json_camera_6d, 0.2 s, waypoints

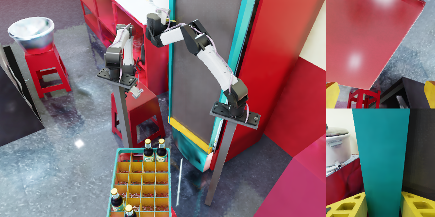R 44 -480 1366, 60 -58 55, 80 42 -42, 33. L -257 -100 1739, -24 59 77, -46 64 -62, 90. Camera 817, 0 -70 -72
{"right": {"position": [0.044, -0.480, 1.366], "rotation": [-0.012, -0.698, -0.716, 0.801, 0.422, -0.425], "gripper": 0.033}, "left": {"position": [-0.257, -0.100, 1.739], "rotation": [0.857, 0.502, -0.115, -0.456, 0.636, -0.622], "gripper": 0.090}}

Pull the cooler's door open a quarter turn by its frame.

{"right": {"position": [0.014, -0.458, 1.343], "rotation": [-0.007, -0.703, -0.711, 0.846, 0.375, -0.379], "gripper": 0.000}, "left": {"position": [-0.257, -0.100, 1.739], "rotation": [0.857, 0.502, -0.114, -0.456, 0.637, -0.622], "gripper": 0.091}}
